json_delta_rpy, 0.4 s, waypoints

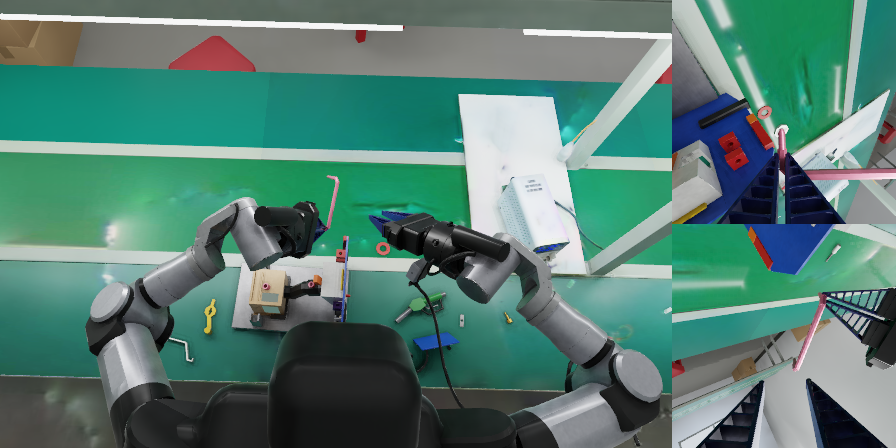R 467 -104 303, 52 64 -57, -48 77 42, 37. L 468 21 226, 42 -38 -83, 84 -18 51, 7. Camera 30 -11 1227, 41 0 -91, 3 -100 1

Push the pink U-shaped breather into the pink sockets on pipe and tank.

{"right": {"position": {"x": 0.2, "y": -5.6, "z": 1.0}, "rotation": {"roll": 0.2, "pitch": -0.6, "yaw": -0.9}, "grip": 0.35}, "left": {"position": {"x": -10.3, "y": -39.4, "z": 12.8}, "rotation": {"roll": -8.2, "pitch": 4.1, "yaw": 8.9}, "grip": 0.00}}
